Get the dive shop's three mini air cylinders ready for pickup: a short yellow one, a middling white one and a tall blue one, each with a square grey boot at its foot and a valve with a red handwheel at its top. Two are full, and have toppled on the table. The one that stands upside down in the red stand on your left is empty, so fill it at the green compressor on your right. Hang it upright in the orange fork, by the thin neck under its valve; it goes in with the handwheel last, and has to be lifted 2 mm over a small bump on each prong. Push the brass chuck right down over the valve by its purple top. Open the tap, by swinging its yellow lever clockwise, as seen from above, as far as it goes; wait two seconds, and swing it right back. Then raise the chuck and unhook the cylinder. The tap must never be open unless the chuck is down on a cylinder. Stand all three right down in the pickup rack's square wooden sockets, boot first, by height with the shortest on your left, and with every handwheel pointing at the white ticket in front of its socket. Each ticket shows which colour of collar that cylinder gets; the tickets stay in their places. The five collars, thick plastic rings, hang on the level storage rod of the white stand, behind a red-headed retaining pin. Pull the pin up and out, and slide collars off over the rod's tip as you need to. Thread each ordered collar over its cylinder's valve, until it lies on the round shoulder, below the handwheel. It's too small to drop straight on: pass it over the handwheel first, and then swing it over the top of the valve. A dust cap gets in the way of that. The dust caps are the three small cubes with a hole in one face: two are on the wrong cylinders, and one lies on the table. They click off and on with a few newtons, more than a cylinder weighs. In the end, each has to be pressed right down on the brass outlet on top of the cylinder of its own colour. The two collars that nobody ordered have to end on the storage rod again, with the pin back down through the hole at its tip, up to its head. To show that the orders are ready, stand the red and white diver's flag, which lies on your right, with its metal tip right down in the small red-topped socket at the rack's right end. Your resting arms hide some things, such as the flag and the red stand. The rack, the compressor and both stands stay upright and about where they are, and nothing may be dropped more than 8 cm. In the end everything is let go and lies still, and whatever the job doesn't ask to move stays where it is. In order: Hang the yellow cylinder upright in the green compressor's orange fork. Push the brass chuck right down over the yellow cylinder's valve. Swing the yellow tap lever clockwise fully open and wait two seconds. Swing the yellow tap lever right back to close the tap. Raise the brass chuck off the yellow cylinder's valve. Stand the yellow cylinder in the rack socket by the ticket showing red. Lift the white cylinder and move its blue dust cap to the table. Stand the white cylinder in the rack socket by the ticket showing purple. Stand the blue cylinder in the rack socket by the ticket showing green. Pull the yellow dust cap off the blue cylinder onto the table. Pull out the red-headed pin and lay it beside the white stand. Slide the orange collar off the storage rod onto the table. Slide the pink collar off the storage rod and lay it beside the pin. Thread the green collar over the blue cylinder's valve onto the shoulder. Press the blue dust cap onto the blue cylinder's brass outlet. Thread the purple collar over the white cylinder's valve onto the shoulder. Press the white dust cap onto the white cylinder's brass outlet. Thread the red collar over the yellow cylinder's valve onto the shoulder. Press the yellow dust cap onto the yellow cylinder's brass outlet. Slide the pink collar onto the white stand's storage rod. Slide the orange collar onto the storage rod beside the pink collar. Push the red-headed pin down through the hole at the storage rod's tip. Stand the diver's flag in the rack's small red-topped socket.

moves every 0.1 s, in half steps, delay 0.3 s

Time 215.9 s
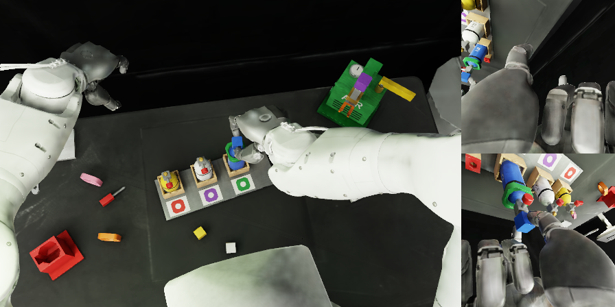C571 R503717332474596503502504400018e571613282 L436703359503599513509487599066e419632256

R500508498
R500506500
hold
hold
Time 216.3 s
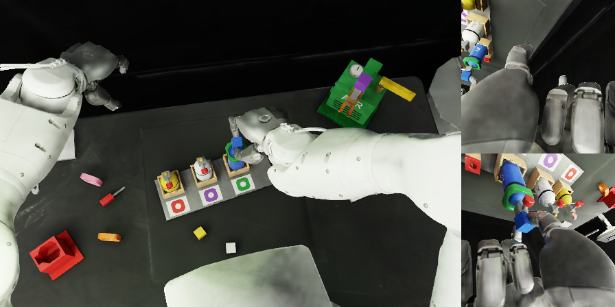C571 R503719332474597503502503400018e569613282 L436703359503599513509487599067e419632256

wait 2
R500502500498500500526
R500502500498500500526
R500500498500500500520
hold
